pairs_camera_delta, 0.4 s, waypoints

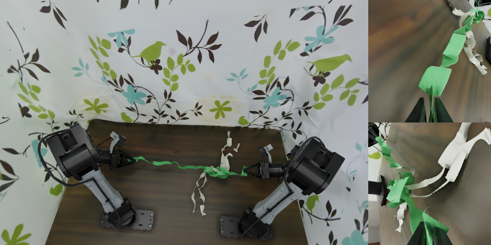R 266 201 865, -90 9 43, 44 18 88, 9. L -221 160 873, 89 20 41, 37 21 -90, 10. Camera 898, 2 -55 -84

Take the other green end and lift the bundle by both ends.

R: position x=+13 y=-3 z=+0 rotation rx=+1.9 ry=+1.7 rz=-0.2 grip=-9 | L: position x=-12 y=+3 z=+6 rotation rx=-0.6 ry=-0.3 rz=-0.3 grip=-10
